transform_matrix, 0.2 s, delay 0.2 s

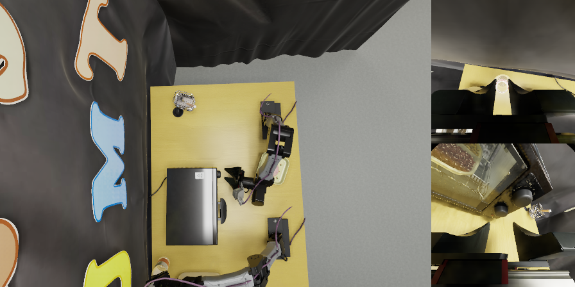R 243 -27 84, 97 -18 -15, -3 -74 67, 58. L 573 400 259, 82 13 -55, 16 -99 1, 27. Camera 294 -48 1384, 0 -11 -99, -100 4 0
right matrix: 0.233 -0.027 0.972 0.243 0.650 -0.739 -0.176 -0.027 0.723 0.673 -0.155 0.084; gripper: 0.058
left matrix: 0.543 0.157 0.825 0.573 0.094 -0.988 0.126 0.400 0.834 0.009 -0.551 0.259; gripper: 0.027

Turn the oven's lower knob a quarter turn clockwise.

right matrix: 0.235 -0.024 0.972 0.248 0.655 -0.735 -0.177 -0.026 0.718 0.678 -0.157 0.083
left matrix: 0.542 0.157 0.825 0.573 0.094 -0.988 0.126 0.400 0.835 0.009 -0.550 0.259; gripper: 0.022
